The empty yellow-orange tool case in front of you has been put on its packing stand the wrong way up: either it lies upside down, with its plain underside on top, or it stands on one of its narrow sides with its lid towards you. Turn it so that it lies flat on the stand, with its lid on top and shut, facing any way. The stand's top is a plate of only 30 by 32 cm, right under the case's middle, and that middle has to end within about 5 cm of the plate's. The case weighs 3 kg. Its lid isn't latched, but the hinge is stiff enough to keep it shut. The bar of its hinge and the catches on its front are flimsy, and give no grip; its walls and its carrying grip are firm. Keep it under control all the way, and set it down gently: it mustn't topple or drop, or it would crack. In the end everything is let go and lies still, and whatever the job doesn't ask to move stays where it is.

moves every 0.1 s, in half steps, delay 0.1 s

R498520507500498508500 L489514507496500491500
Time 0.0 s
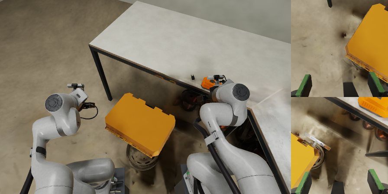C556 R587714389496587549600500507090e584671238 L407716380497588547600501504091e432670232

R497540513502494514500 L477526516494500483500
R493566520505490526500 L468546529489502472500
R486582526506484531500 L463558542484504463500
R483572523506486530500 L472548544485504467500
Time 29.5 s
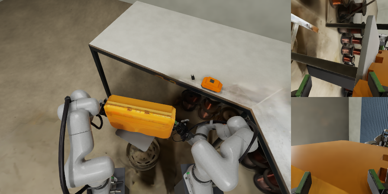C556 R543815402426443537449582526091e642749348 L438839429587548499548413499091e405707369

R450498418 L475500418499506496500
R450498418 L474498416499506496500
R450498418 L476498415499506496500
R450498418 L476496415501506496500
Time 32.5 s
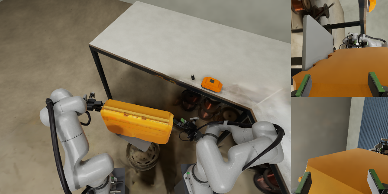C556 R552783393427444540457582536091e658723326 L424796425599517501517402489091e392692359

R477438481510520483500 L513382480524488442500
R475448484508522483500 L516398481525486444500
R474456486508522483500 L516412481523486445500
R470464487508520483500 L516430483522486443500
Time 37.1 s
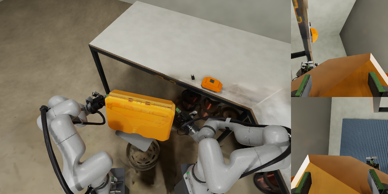C556 R545774408431463562474593526091e660715317 L436775435590463522464407491091e383701358

R486512533483498504500 L536502528485502504500
R485512529485498504500 L535502524486502503500
R486512526486498502500 L532500521488502503500
R486512524486498502500 L532500521488502503500
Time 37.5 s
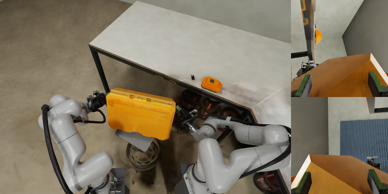C556 R546775412432466565471594519091e659715318 L437777440591467524466406498091e385701359

R488512524486500502500 L532500521488502503500
R487512520488500501500 L531498517490500502500
R485510514490500501500 L530494511494500501500
R484508510492498500500 L528492505
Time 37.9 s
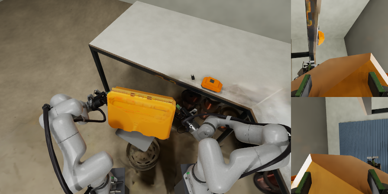C556 R547776415432468566470594516091e659715319 L437778442592470525468405502091e386701359

R484508508494498500500 L527490501
R483508506494498500500 L527490499
R483508506 L527490499
R483506506 L526488497
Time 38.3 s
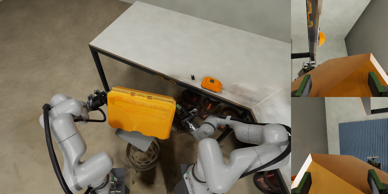C556 R547776415433468567470594514091e659715319 L438779443592470526468405502091e386701359

R482506503 L526488497
R482504501 L526488495
R481504499 L525488494
R481504499 L525488494
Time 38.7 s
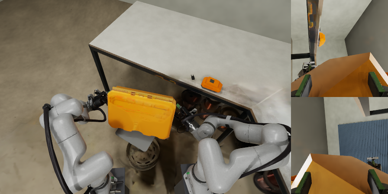C556 R547777416433469568469594513091e659715320 L438779444592470526469405503091e386701360

R481502499 L525488494
R481502499 L525488494
R481502499 L525488494
R486514516490496501500 L528498511490504501500
R492524533480496503500 L529510532480504503500
R497538554470496506500 L534522551470504506500
R500548566465496507500 L535532565465502507500
R501554568461496508500 L536540569461502508500
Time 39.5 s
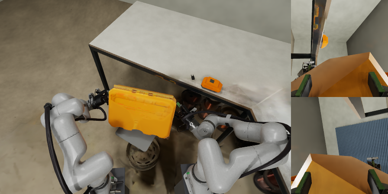C556 R548780421434475571467594503091e658714322 L439782448593476529471405513091e388701361

R500556566459496510500 L536548569459502509500
R499556560461496510500e486516543 L535552563460504506500
R496556557462496512500e488520540 L534552559460504506500
R494554547466498511500 L531548550464504503500
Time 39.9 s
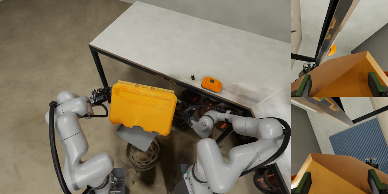C556 R551789432434487574463591482091e656715328 L441790459593489534477408532091e392703363

R490550540468498510500 L527546542466504503500
R484548527470498510500 L524540529467504500500
R479546516470496510500 L519538518469504500500
R470540497474496511500 L510534499471504499500
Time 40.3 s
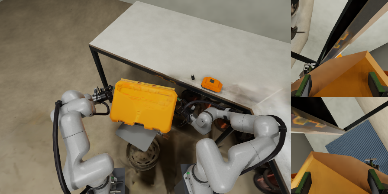C556 R553798439435498576459585467091e655717333 L443799466594500535482414548091e396708366

R463536483476496510500 L503528487473504499500
R454530464478496512500 L495524472475504498500
R447526454479496514500 L489520464477504498500
R442518445483496513500 L484514453478504495500
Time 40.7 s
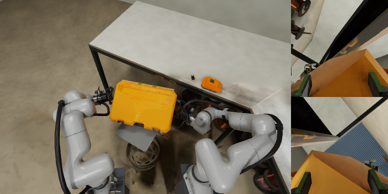C556 R552807439436507576457579456091e654719336 L442807465593508535485420558091e397710367

R439512439485496512500 L480506445478504495500
R439506433487496512500 L480502439478504495500
R441500431487496512500 L481498435478502493500
R444494428488498511500 L484492430480502493500
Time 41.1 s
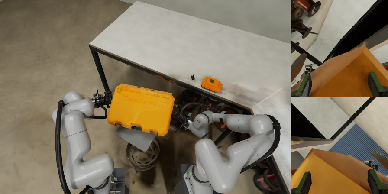C556 R547814432435514575455573448091e653722337 L437815459593514534487425565091e397710367

R448488427490498511500 L487486427482502492500
R452484426492498510500 L491480424482502492500
R454480425494498510500 L494478421482500492500
R460480426494498510500 L500476421482500494500
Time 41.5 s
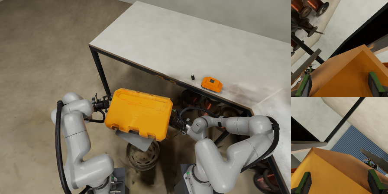C556 R543820422434519573454567442091e653724336 L433821451593518532489430571091e396710367

R467480428494500510500 L504476420484500494500
R474484432495500512500 L512480425484500494500
R479486435493500512500 L519482429484500494500
R484488444493502512500 L522484441484502494500
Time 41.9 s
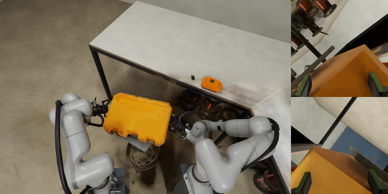C556 R541825413434523571454562437091e654725335 L431826441592522531489436576091e395708366

R486490452491502513500 L524486448482502492500
R486492462491502515500 L522488459482502494500
R487494472489502515500 L521490468480500493500
R491494482489502515500e501496498 L516490481480500493500e499488496
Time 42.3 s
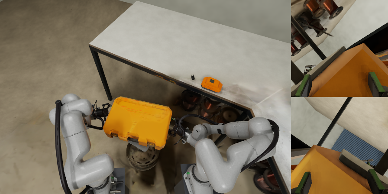C556 R542830408434527570453557433091e654727334 L432831436592526530490441580091e395707366

R496500483489500513500e499494502 L512498484480502495500
R500508484487500512500 L511504485480502495500
R504514483487498512500 L505510488481502497500
R506520484488498509500 L503516489481502497500
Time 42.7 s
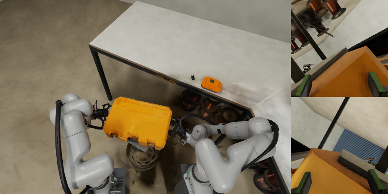C556 R542831407433528569449551431091e654727334 L432832435592528529490446584091e395707366

R511524485489498507500 L501520489481500497500
R515528486489500505500 L499524490483500498500
R518532489488500503500e495494512 L496528493484500500500
R530536488492500502500e497494505 L484536496488500501500
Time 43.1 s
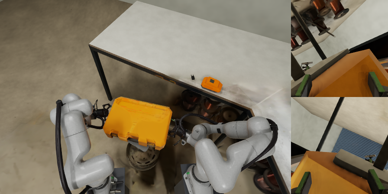C556 R541833406432529567448545427091e654727336 L432833435592529527490452587091e395708366

R542538487 L473542501490500501500
R567530481 L443538496492500500500
R588522473 L416530493
R579510478 L426518492
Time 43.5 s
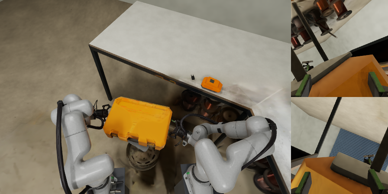C556 R544837404430530565449543425091e654727336 L429837434592531525491455589091e395710366

R585488478 L421496483
R583470477 L423482472
R575462472 L426476468
R575428472 L422440454
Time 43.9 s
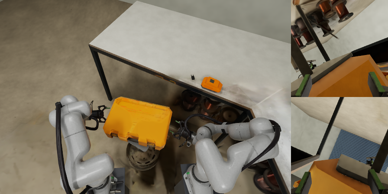C556 R553838403431531565449543426091e655723332 L419837432592532524492456589091e392711365

R572398473e510378427 L423408443
R556408477e506396436 L444416452
R542432477 L466436463
R528464472 L487462472
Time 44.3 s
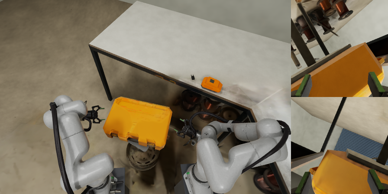C556 R560828403431530566448543427091e657714326 L409829428592532524492455589091e389706363

R516484475 L498482478
R511490479 L499490480
R514492482 L498492484
R515492486 L495490489
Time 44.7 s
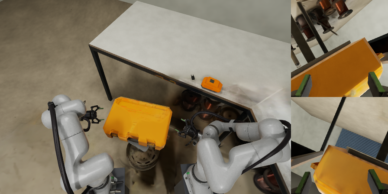C556 R561826401431530566448543426091e657710324 L409826426592531524492456589091e388703361

R516494490 L492490494
R511496493 L493492498
R505498497 L496494499
hold
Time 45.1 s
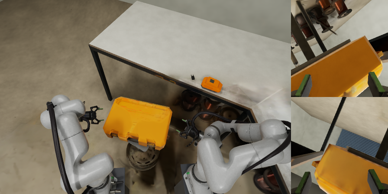C556 R563825400431531566448543426091e657708322 L408825424592531525490457590091e388702361

hold
R497502503
R497502503 L502502501
R497502503
R497502503
R497502503
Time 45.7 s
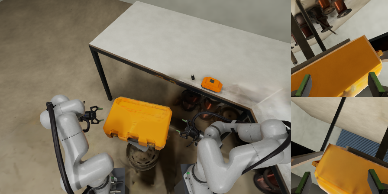C556 R563825399431531566448543426091e657707322 L409825424592530525490457590091e387702361

R497502503 L499504502
R497502503 L499504502
R499502502 L499504502
R500504502 L499504502
R501504504 L499504502
R503504503 L499504502
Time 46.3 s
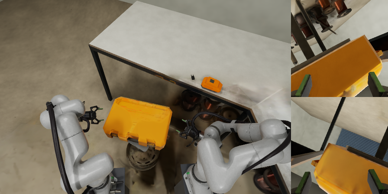C556 R562825399431530566448543426091e657707322 L409825424592530525490457590091e387702361

R501502504 L499504502
R501502504 L499504502
L499504502
L499504502
L499504502
L499504502
L499504502
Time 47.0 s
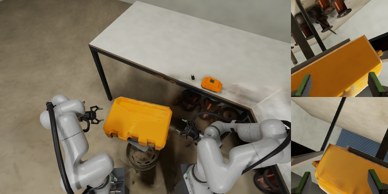C556 R563825400431530566448543426091e657708322 L409825424592530525490457590091e387702361

hold
hold
hold
hold
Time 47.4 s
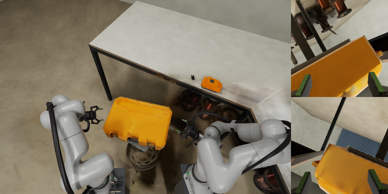C556 R562825400431530566448543426091e657708322 L408825425592530525490457590091e387702361

hold
hold
hold
hold
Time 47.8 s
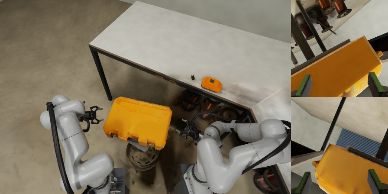C556 R562825400431530566448543426091e657708322 L408825425592530525490457590091e387702361

hold
hold
hold
hold
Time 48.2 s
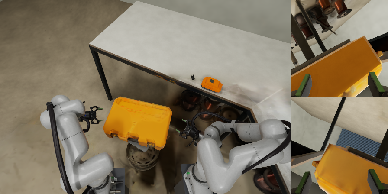C556 R562825400431530566448543426091e657708322 L408825425592530525490457590091e387702361

hold
hold
hold
hold
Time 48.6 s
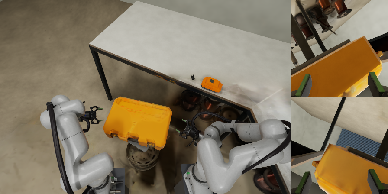C556 R562825400431530566448543426091e657708322 L408825425592530525490457590091e387702361

done
